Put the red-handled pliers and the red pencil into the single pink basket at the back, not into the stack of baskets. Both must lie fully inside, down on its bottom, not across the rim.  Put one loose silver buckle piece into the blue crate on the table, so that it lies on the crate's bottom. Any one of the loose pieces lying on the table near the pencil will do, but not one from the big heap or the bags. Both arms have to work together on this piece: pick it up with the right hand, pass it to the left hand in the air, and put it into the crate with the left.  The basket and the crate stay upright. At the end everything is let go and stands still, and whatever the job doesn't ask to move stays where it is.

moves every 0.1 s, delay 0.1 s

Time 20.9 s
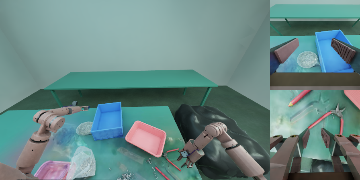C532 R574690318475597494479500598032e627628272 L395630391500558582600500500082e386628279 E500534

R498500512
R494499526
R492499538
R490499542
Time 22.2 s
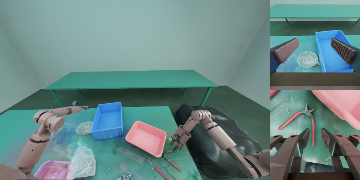C532 R569691342475597495479500598032e618623290 L395630391500558582600500500082e386628279 E500534

R502511496
R501514498
R501512500
R500508499
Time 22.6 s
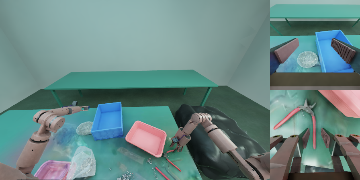C532 R570696342475597495480500598032e618623288 L395630391500558582600500500082e386628279 E500534

R500503499500500500468
R500500500500500500468
R500500500500500500481
R500500500500500500493
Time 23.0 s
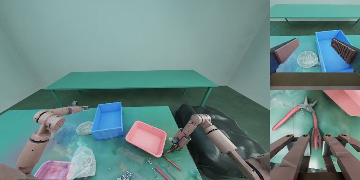C532 R569697341475597495480500598008e618624288 L395630391500558582600500500082e386628279 E500534

R500500500500500500493
R500500500500500500493
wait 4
R502492500
R503484499
R507467496
R512452494
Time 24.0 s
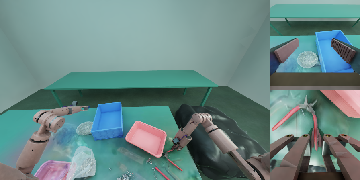C532 R571690339475597493479501598008e620623289 L395630391500558582600500500082e386628279 E500534

R512452497501506499493
R509454498500513498493
R495467503500519497493
R482480509500523496493
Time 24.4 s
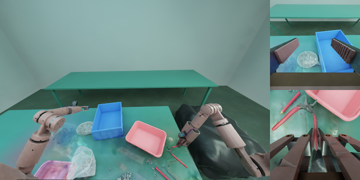C532 R574671339478597498499502600008e618621292 L395630391500558582600500500082e386628279 E500534

R464488513499532496493
R451493519500541496493
R446497519501541498493
R445501519502542499493
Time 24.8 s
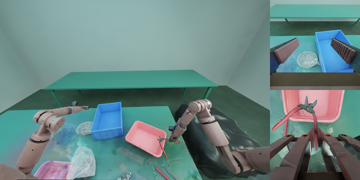C532 R556668347486599509556500583008e597620293 L395630391500558582600500500082e386628279 E500534

R445504518503542500493
R445506516503541501493
R448509515504540503493
R451510515505538504493
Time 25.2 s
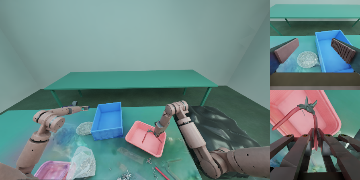C532 R534672356496598522596498529007e573614289 L395630391500558582600500500082e386628279 E500534

R465507509503526503493
R478504504502514501493e489487505
R490502503501507500493e499495506
R499499501
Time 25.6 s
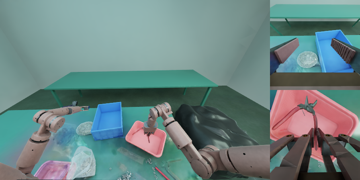C532 R523675358500597525600499501007e562608288 L395630391500558582600500500082e386628279 E500534

R500499500
hold
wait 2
R500508500
R499516500
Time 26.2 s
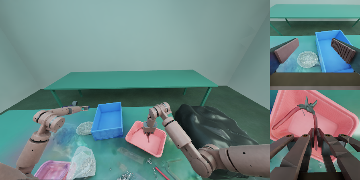C532 R523675359500596526600500501007e563608288 L395630391500558582600500500082e386628279 E500534

R499530499
R499543499
R501537498e510505504
R501527498e509503506
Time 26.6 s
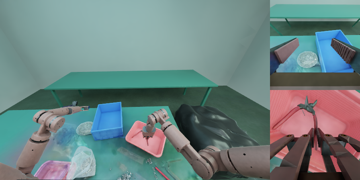C532 R522691358500597525600500501007e564609288 L395630391500558582600500500082e386628279 E500534

R501518501
R500511500
R500505500500501500516
R501501500500501500516
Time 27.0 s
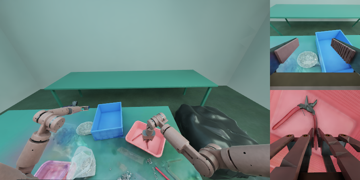C532 R522696358500597526600500500009e566610289 L395630391500558582600500500082e386628279 E500534

R501500500500500500512
hold
hold
hold
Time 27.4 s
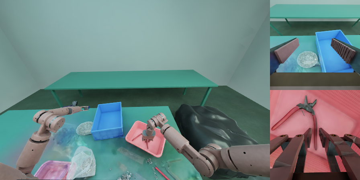C532 R522696358500597526600500500021e566610289 L395630391500558582600500500082e386628279 E500534

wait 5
R500493499
R500487499
R503476491499495500500
R506466483498491499500
R512462472497487498500
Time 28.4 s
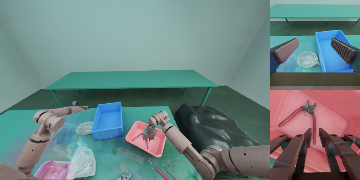C532 R524686354499597524600499507021e568613287 L395630391500558582600500500082e386628279 E500534

R515460462496482497500
R518471455496481498505
R520480450497481498505e528518490
R523493447497481498505e531519486
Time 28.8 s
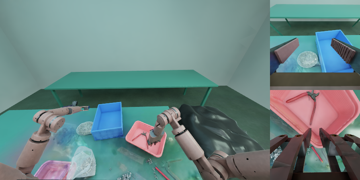C532 R532672334497599517593497536024e577620281 L395630391500558582600500500082e386628279 E500534

R523503447496481499500
R522518449496481499500
R520530453497481499500
R517534462496484499500
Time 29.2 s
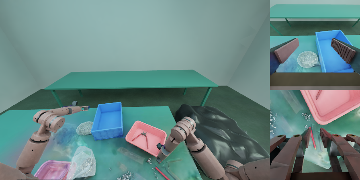C532 R541679312494599510578498562026e591627273 L395630391500558582600500500082e386628279 E500534

R513535472497486499500
R509525482498490499505
R506515489498494499505
R502507496
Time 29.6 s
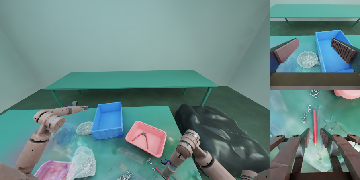C532 R544690304493600506567500574030e600630267 L395630391500558582600500500082e386628279 E500534

R501501499
hold
hold
R501505500
R502510500500501500500
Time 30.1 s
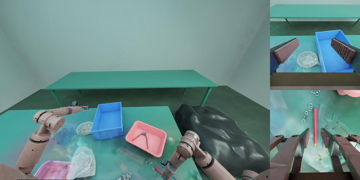C532 R545691304494600506567500574030e601630266 L395630391500558582600500500082e386628279 E500534

R503514499
R502516499
R502512499
R501508499
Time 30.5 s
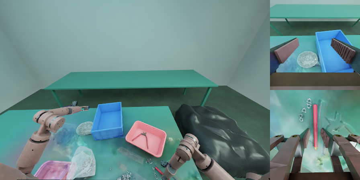C532 R545697303493600506568500574030e602630264 L395630391500558582600500500082e386628279 E500534

R500504500500501500470
R500500500500501500470
R500499500500500500482
R500500500500500500491
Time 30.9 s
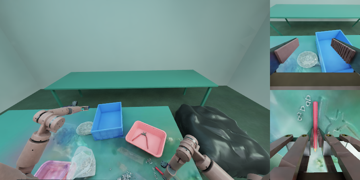C532 R545698303494600506568500574010e603631264 L395630391500558582600500500082e386628279 E500534

R500500500500500500491
R500499500500500500491
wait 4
R500493500
R500486500
R500471500500503500491
R500457500500506500491
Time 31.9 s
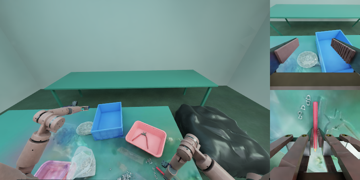C532 R547691302495600505569500572010e601630266 L395630391500558582600500500082e386628279 E500534

R497455506501508501491
R496457511501510501491
R492469530500511500491
R487480547500512501491
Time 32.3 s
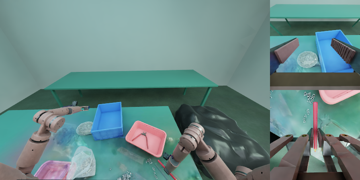C532 R545674309495600506579500562010e592627274 L395630391500558582600500500082e386628279 E500534

R486489555500513501491
R485497560500514500491
R485501561500515500491
R485503560500514500491
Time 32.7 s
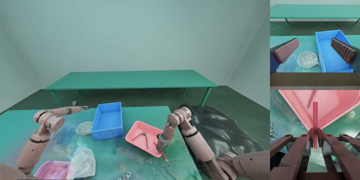C532 R539673335496600507590500543010e581619287 L395630391500558582600500500082e386628279 E500534

R487503553500513500491
R488503546500511500491
R492503530500507500491
R495501517500504500491
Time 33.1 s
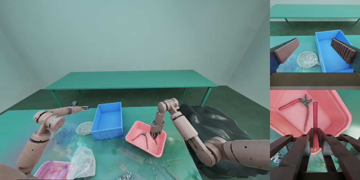C532 R534674355498600509596500527010e573609298 L395630391500558582600500500082e386628279 E500534

R498500508
R499499502
hold
hold
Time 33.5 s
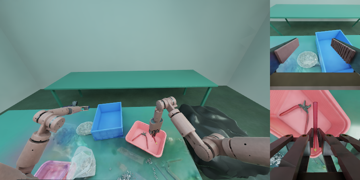C532 R533675357498600508597500526010e572607299 L395630391500558582600500500082e386628279 E500534

R500507500
R500515500
R501530499
R501543499
R501537498
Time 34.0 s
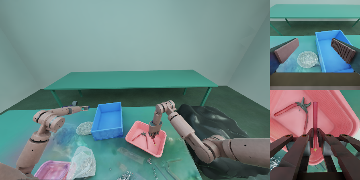C532 R533687358498600509597500526010e572608298 L395630391500558582600500500082e386628279 E500534

R500527498
R500518499
R500512499
R500506500500500500514
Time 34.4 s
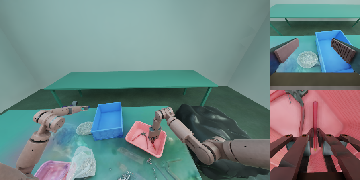C532 R533697357498600508597500526010e573609298 L395630391500558582600500500082e386628279 E500534

R500501500500500500513
R500500500500500500510
hold
hold
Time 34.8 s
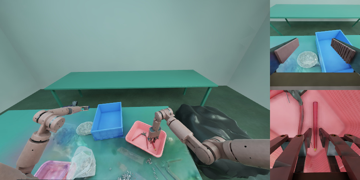C532 R533697357498600508597500526021e573609298 L395630391500558582600500500082e386628279 E500534

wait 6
R500492499
R500485499
R500472489500489499500
R501461479500477497500
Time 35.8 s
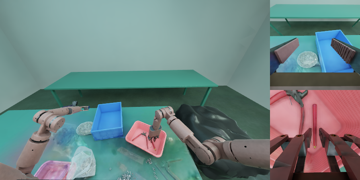C532 R533689355498600508595499532021e574610297 L395630391500558582600500500082e386628279 E500534

R501459467499467496500
R501459456499459496500
R502471448499457497500
R502484442498457496500
